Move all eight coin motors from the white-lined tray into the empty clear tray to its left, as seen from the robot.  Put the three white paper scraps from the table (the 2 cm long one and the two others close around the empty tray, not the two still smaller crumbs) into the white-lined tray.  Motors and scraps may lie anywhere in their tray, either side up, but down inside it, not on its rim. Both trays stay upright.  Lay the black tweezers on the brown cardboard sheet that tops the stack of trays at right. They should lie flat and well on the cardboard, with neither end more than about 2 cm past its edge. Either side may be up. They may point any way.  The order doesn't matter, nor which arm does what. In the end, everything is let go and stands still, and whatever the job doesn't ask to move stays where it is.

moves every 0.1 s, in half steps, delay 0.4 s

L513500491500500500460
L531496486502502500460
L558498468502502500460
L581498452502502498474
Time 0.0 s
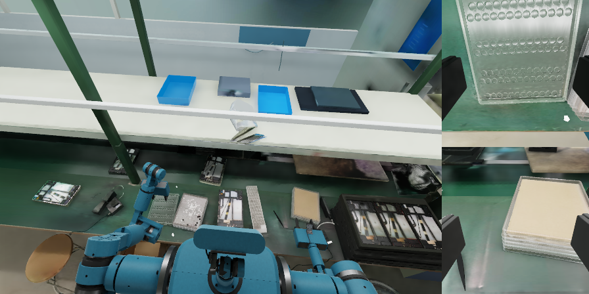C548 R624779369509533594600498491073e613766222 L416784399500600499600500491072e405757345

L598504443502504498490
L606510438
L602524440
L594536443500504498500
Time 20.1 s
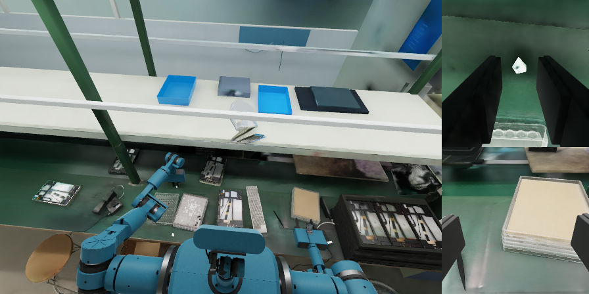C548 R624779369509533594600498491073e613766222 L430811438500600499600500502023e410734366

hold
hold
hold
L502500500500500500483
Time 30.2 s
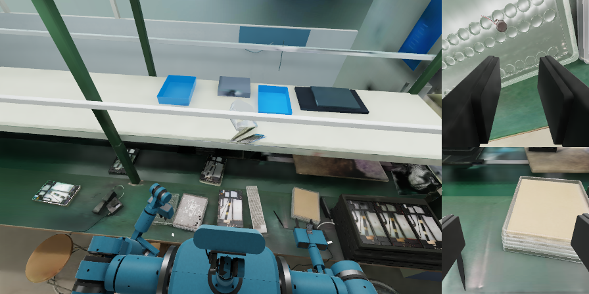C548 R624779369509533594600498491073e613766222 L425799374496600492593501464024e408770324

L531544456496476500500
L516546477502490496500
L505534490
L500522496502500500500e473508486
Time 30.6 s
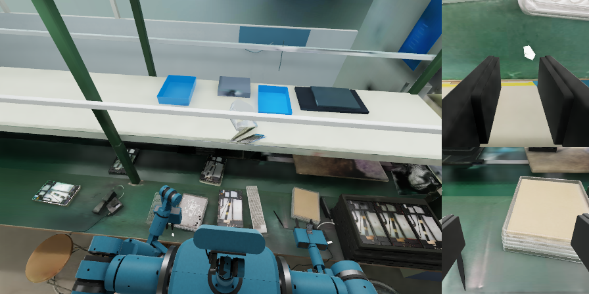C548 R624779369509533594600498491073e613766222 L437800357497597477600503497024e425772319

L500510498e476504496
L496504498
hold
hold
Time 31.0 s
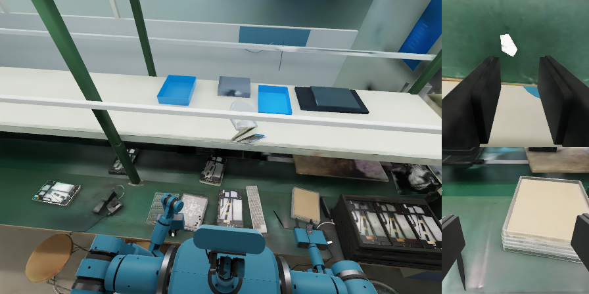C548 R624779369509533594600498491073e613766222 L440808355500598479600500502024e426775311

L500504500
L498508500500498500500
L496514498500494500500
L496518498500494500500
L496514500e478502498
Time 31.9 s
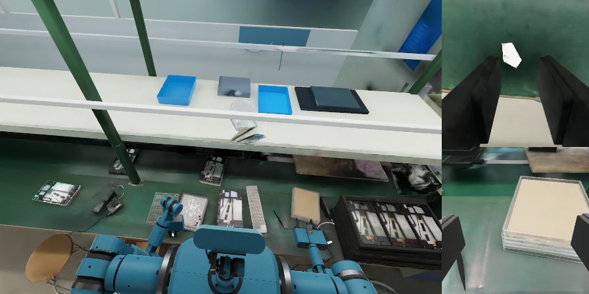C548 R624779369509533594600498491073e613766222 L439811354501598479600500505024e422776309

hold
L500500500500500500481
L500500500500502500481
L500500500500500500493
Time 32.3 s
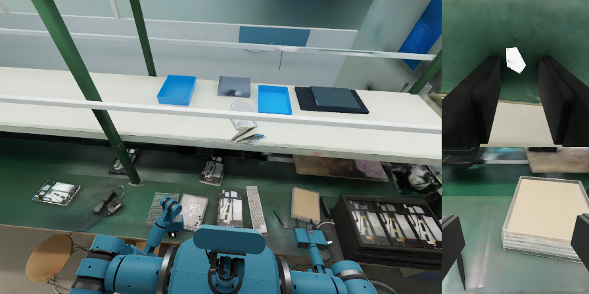C548 R624779369509533594600498491073e613766222 L439812355501598479600500506024e420776309

hold
hold
hold
L500492500
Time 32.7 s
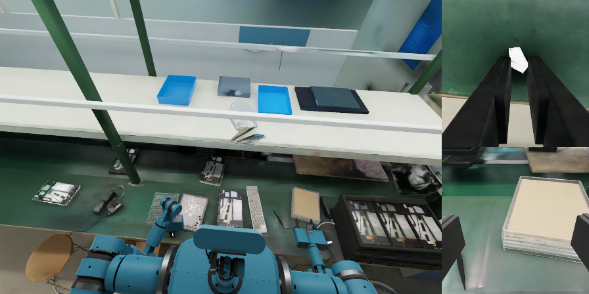C548 R624779369509533594600498491073e613766222 L439812354501598479600500506010e420776309

L500486500
L500474500498500500490
L500462500496500500490
L502456504494500502490
L502452504492500505490e511484545
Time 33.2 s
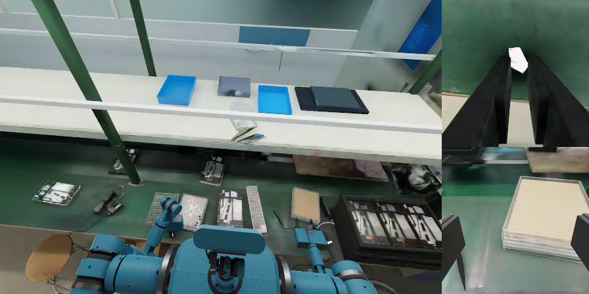C548 R624779369509533594600498491073e613766222 L438810354500598479600501506010e421775311

L516454523500488502490e513482545
L525460540508478503490
L538472555516466503490
L549484573526456500490
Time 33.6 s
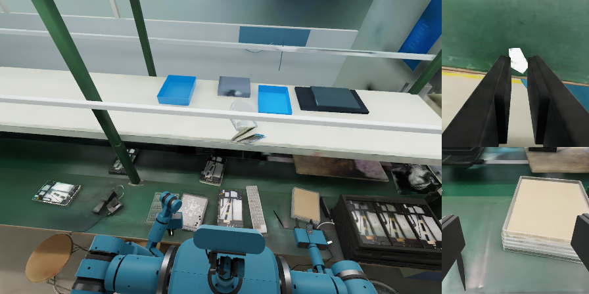C548 R624779369509533594600498491073e613766222 L439802354499597474600503506010e424773316

L554496574524454502490
L554506574518454505490e519488519
L545518561512462505490e503492518
L532526548510470505490
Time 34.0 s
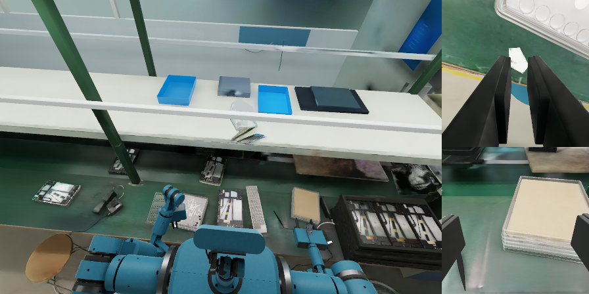C548 R624779369509533594600498491073e613766222 L447796368502599489593502537010e430770324

L518522525506482504490
L509516509
L502508502500500500514e467502514
L500502500500500500508e461500519
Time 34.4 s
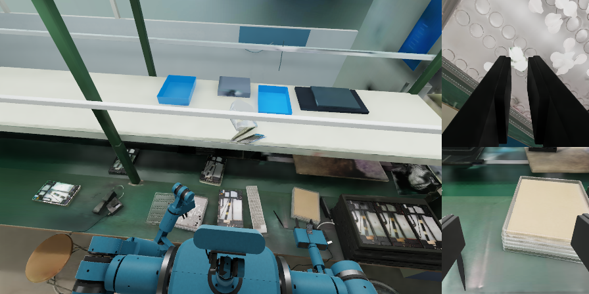C548 R624779369509533594600498491073e613766222 L456800381500600499580500561010e433768326

L494500502500500502508
hold
hold
hold
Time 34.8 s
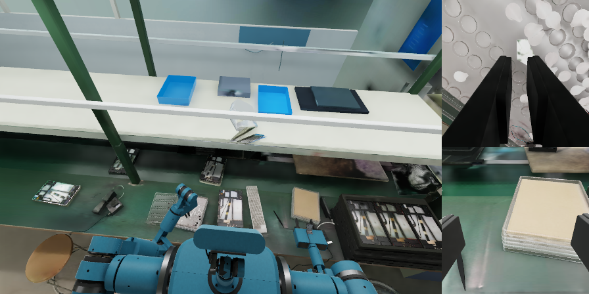C548 R624779369509533594600498491073e613766222 L456801381499600500579501562019e432768326

L500494500
L502488500
L516478501500490500500
L530470502500480500500e516486523
L548472500500472500500e524482522
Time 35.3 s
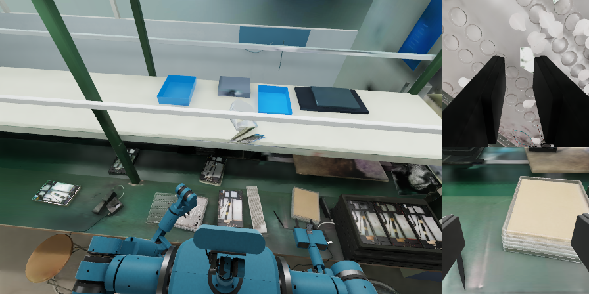C548 R624779369509533594600498491073e613766222 L456800381499600500579501562018e431767328

L556476502500464500500
L556490500500464500500
L556500500500468500500
L536514499500480498500e495498508
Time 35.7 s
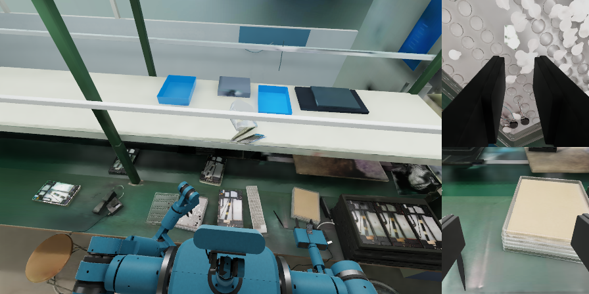C548 R624779369509533594600498491073e613766222 L462796381499600500569501573018e436765330

L518522497500492498500e465506513
L502520500
L500516500
L498508500e479502510
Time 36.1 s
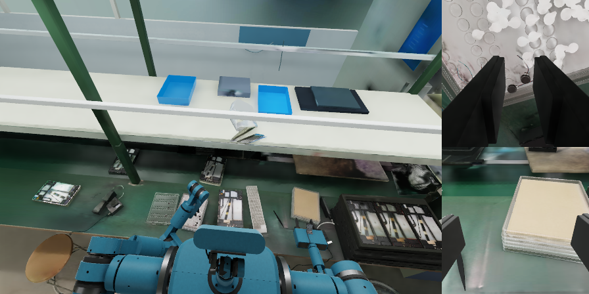C548 R624779369509533594600498491073e613766222 L474796381500600499549500587018e442763330

Le481500511
hold
hold
hold
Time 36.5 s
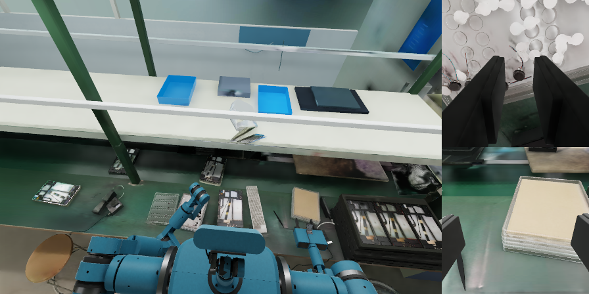C548 R624779369509533594600498491073e613766222 L474799381500600499549501587018e439764331

L502504500
L502508500
L502512500
L502516500e467500516
L502514498e460498523
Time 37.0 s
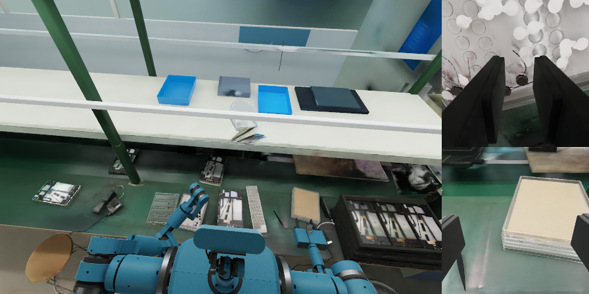C548 R624779369509533594600498491073e613766222 L474799382500600500549501587018e436764332

L498510500
L498506502
hold
hold
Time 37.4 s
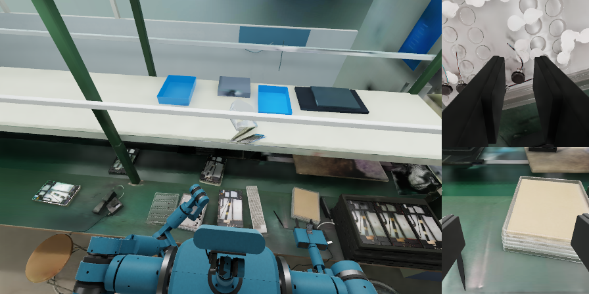C548 R624779369509533594600498491073e613766222 L474802381500600500549501587018e433764333

hold
L500500500500500500488
L500500500500500500488
hold
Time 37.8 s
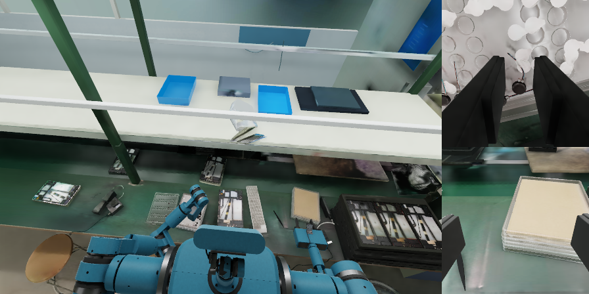C548 R624779369509533594600498491073e613766222 L474802382500600500549501587018e431764334

Le489496509
Le489496511
hold
hold
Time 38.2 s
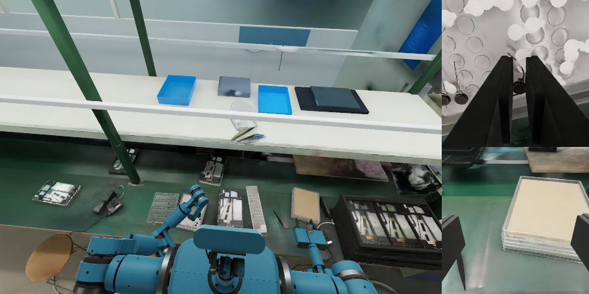C548 R624779369509533594600498491073e613766222 L475802381500600499549501587008e431764335

hold
L500492500
L500484500
L498474500
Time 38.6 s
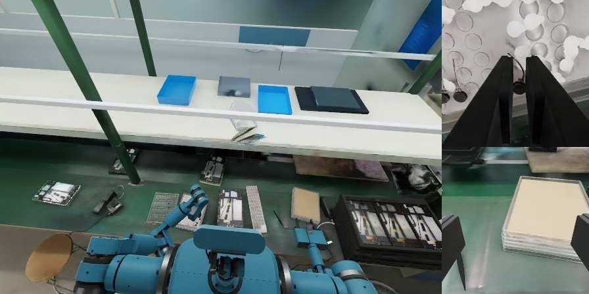C548 R624779369509533594600498491073e613766222 L475802382500600500549501587008e430764336

L494468500e486486527
L469476508e462490527
L441486514500496502500
L413494518500492502500
L395498524500492500500
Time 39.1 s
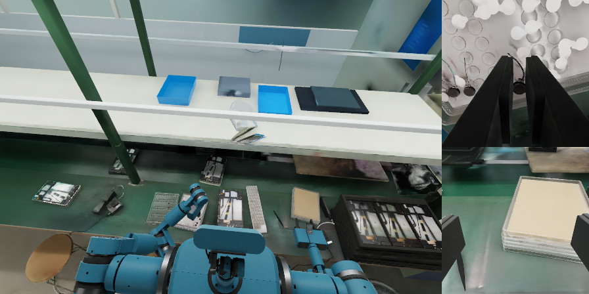C548 R624779369509533594600498491073e613766222 L475797381500600499549500587008e428763337

L381502525500492500500
L372504525502490502500
L375514525500490502500
L387524524500492500500
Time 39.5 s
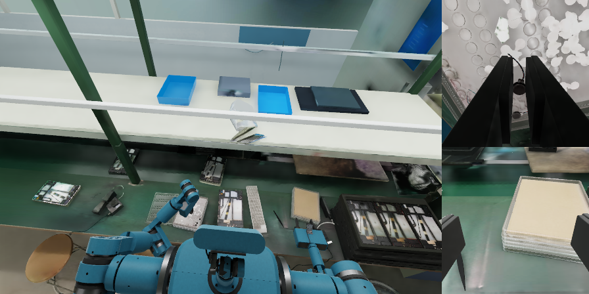C548 R624779369509533594600498491073e613766222 L457795385500600499545501589008e417762340

L407536519500492500500e446508474
L425546512500494502500e462510471
L460548505
L484548501
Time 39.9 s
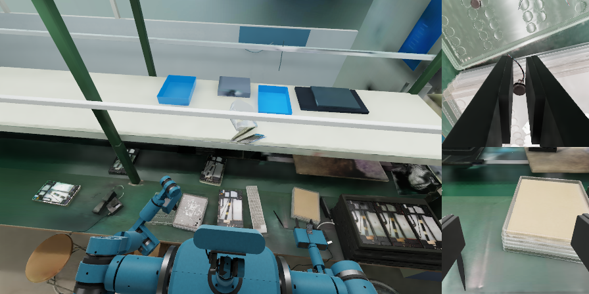C548 R624779369509533594600498491073e613766222 L432798391500600500539500592008e400763337

L494534498
L498520498
L500510500498500500511
L500504498498500500511
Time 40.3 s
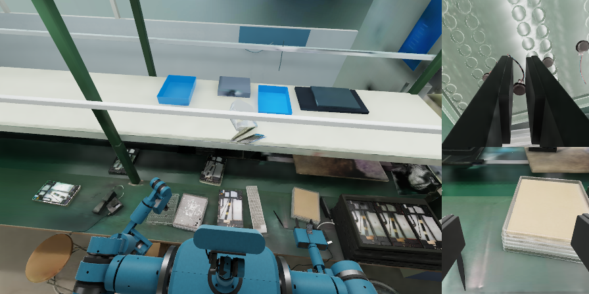C548 R624779369509533594600498491073e613766222 L422808393500600500537500593008e393764333

L498500500500500500505
hold
hold
hold
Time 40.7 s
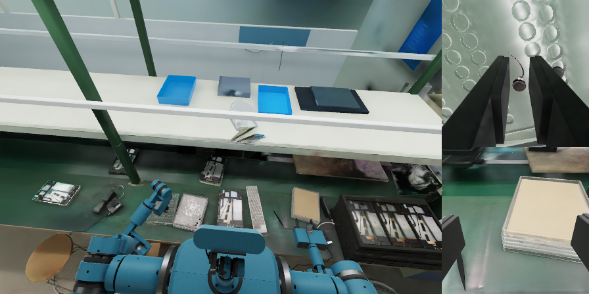C548 R624779369509533594600498491073e613766222 L421811392499600499537501593018e392765331

L500492500
L500486500
L504472500
L506460498
L528454494
L549450488502496500500
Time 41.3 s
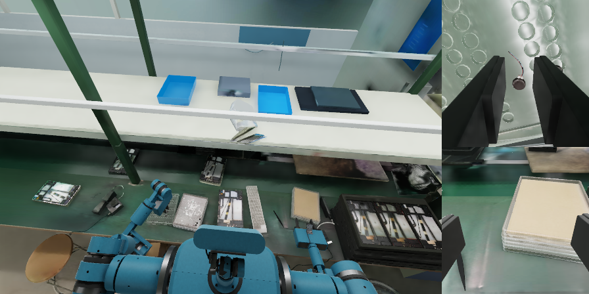C548 R624779369509533594600498491073e613766222 L421808392499600499537501593018e393764333

L579454480502494500500e581506512
L598460473500494498500e599506509
L618474467500494498500
L622486467500492500500
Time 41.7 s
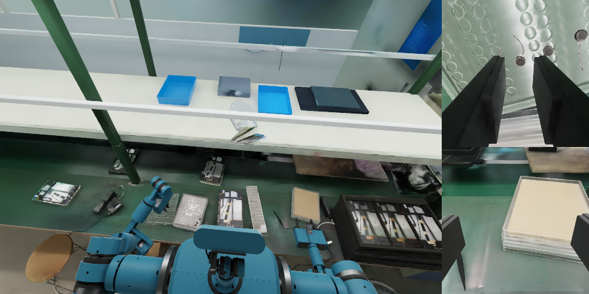C548 R624779369509533594600498491073e613766222 L428799390499600500535501594018e401764335

L624494465500494498500
L620498465500494498500
L600500469500494498500
L582502474500496498500
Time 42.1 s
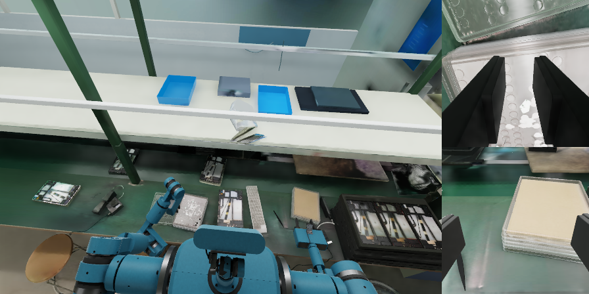C548 R624779369509533594600498491073e613766222 L452793383499600500529500596018e420764335

L553512482e508496503
L527522492e481500509
L508522497
L500518498
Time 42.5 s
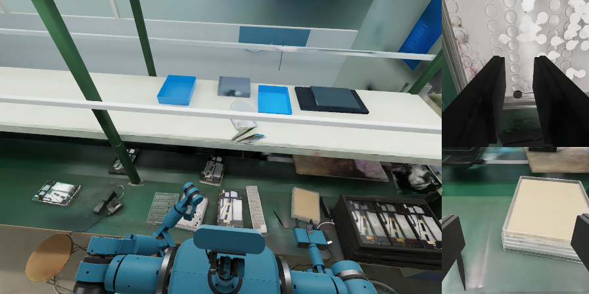C548 R624779369509533594600498491073e613766222 L470794378499600500525500597018e432764334

L498510500
Le489498509
Le489498509
hold
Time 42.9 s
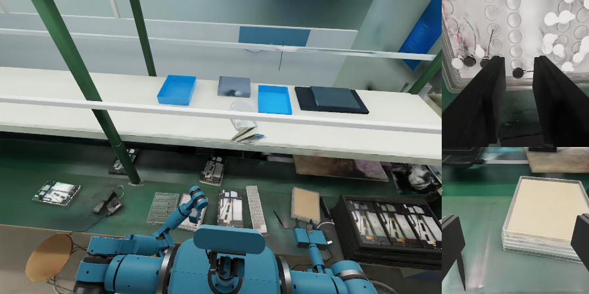C548 R624779369509533594600498491073e613766222 L475798377500600500525500597018e432764334

hold
hold
L502504498500498500500
L502508498
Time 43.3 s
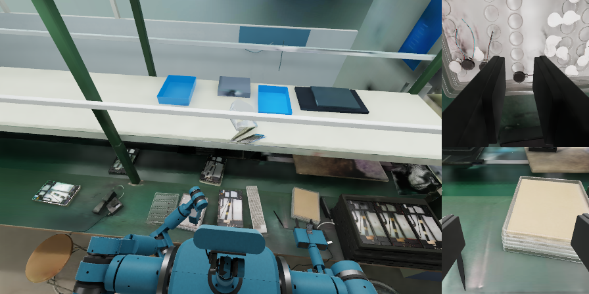C548 R624779369509533594600498491073e613766222 L475798377499600500525501597018e431765334

L500514500500496500500
L502518500500494500500e480500507
L502514498500494500500e477498512
L496510500
L498506500
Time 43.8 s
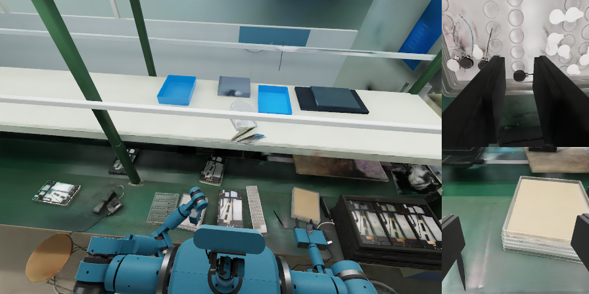C548 R624779369509533594600498491073e613766222 L475800377500600500523500597018e430765334

hold
hold
hold
hold
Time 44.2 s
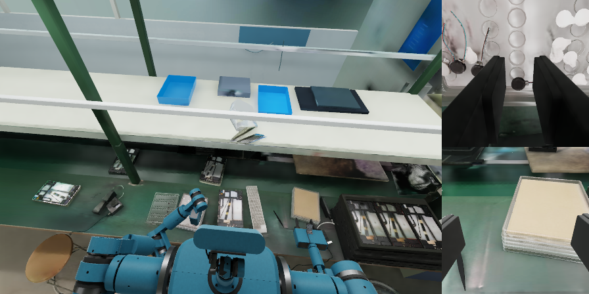C548 R624779369509533594600498491073e613766222 L475802377500600500520500598018e427765335

L500502500
L500502500500500500488
L500500500500500500488
Le489494513
Le489494513
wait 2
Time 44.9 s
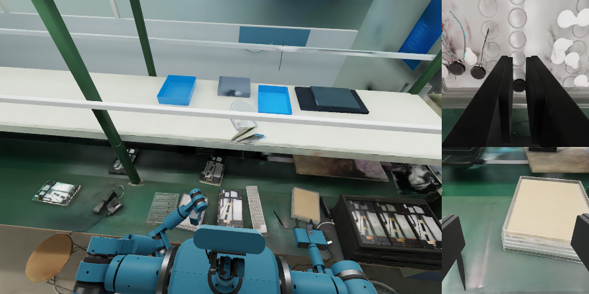C548 R624779369509533594600498491073e613766222 L475802376500600500520500598008e427765335

hold
L500492500
L500484500
L498474500
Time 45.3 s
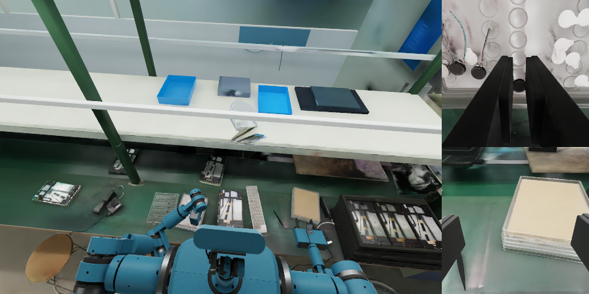C548 R624779369509533594600498491073e613766222 L475802377499600500520500598008e426764336

L494466502500502500500
L469474508500508500500
L445484514500512500500
L415494520500518500500e421496516
L395500524500522500500e401494511
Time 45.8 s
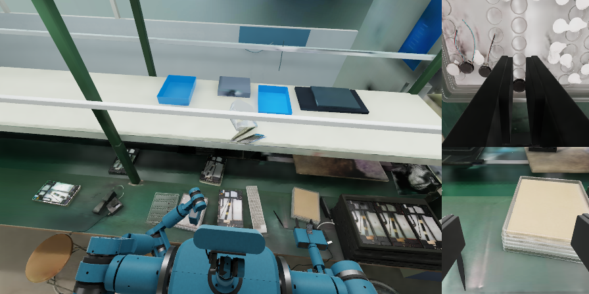C548 R624779369509533594600498491073e613766222 L473797377499600500522500598008e423763338

L374502529500524502500
L368502530500526502500
L368512530502524502500
L370524530500524502500
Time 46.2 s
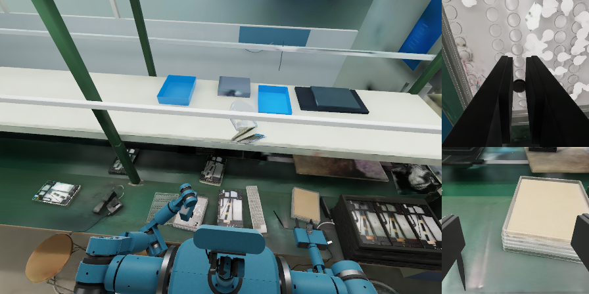C548 R624779369509533594600498491073e613766222 L454796381500600499537501593008e408761340

L387538522498520502500e414492470
L403546519500516502500e435498463
L439548510500510500500
L464546507500506500500
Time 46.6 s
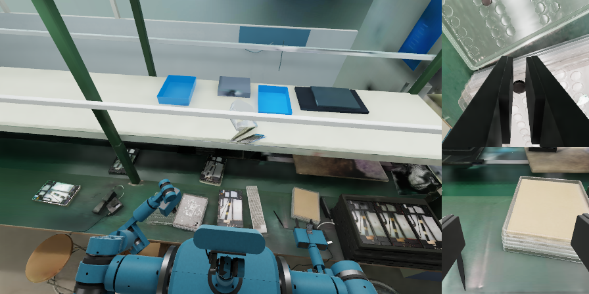C548 R624779369509533594600498491073e613766222 L427799387499600500555501583008e386759338

L484532501
L496522498
L498512500500500500508
L500502498500502500508
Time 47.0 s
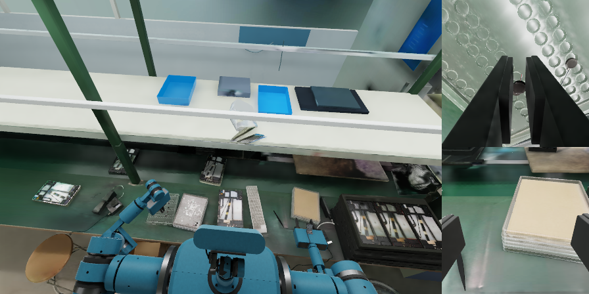C548 R624779369509533594600498491073e613766222 L416809390500600500562500579008e376758333

L500500500500502500505
hold
hold
hold
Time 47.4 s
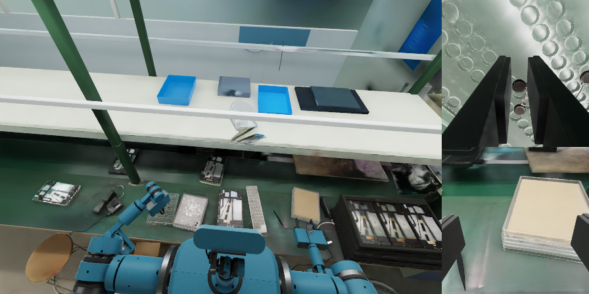C548 R624779369509533594600498491073e613766222 L416811390500600500562500578015e375758332

L500492500
L500486500
L510472497
L518462495500502500500
L543454489500510500500
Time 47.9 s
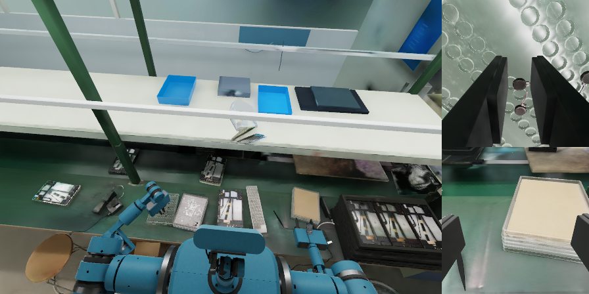C548 R624779369509533594600498491073e613766222 L416810390500600500562500578015e375758332

L567450481500516500500
L590454475500520500500
L606460470500522500500
L618472467502526498500e600516521
